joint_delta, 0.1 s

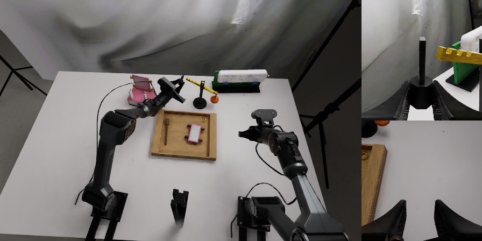R joints 3 57 -42 -1 42 1, 269 -280 214, 59 4 -81, 6 -100 -1, 30. L joints -14 135 -83 23 -45 -5, 557 28 152, 81 -59 -6, -59 -78 -20, 22. Camera -119 -6 930, 51 2 -86, 5 -100 0

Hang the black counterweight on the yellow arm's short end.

R500500500500500500501 L487510484472511491478
